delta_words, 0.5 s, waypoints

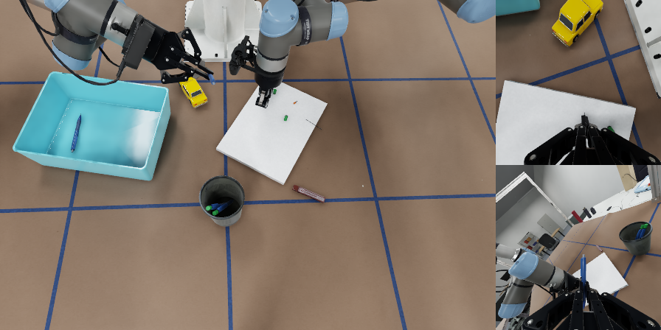R -66 574 482, 85 49 -16, -49 65 -58, 9. L 84 776 547, 0 100 0, 32 0 95, 3. Camera 802, 4 91 41, 100 -5 0

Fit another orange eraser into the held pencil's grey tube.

R right 0 close 9 L left 30 up 116 near 55 tipnear 21 cw 26 tipleft 2 close 3
